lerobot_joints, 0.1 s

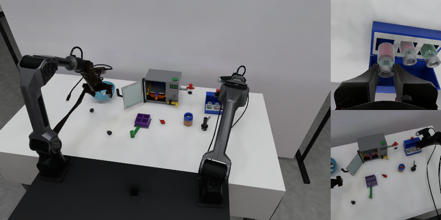R joints -16 141 -107 18 39 -35, 564 -364 80, 45 11 -89, -20 98 2, 22. L joints -8 104 -66 2 34 -8, 406 258 157, 36 -6 -93, 1 100 -6, 86. Camera -498 -229 888, 75 13 -65, 18 -98 0
{"right_j1.pos": -16.1, "right_j2.pos": 141.4, "right_j3.pos": -107.3, "right_j4.pos": 18.2, "right_j5.pos": 38.9, "right_j6.pos": -35.2, "right_grip.pos": 22, "left_j1.pos": -7.8, "left_j2.pos": 103.7, "left_j3.pos": -65.6, "left_j4.pos": 1.8, "left_j5.pos": 34.3, "left_j6.pos": -7.9, "left_grip.pos": 86}

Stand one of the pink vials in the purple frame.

{"right_j1.pos": -15.0, "right_j2.pos": 137.1, "right_j3.pos": -106.3, "right_j4.pos": 17.7, "right_j5.pos": 39.4, "right_j6.pos": -34.1, "right_grip.pos": 15, "left_j1.pos": -3.0, "left_j2.pos": 107.5, "left_j3.pos": -69.7, "left_j4.pos": 1.0, "left_j5.pos": 30.3, "left_j6.pos": -3.7, "left_grip.pos": 87}
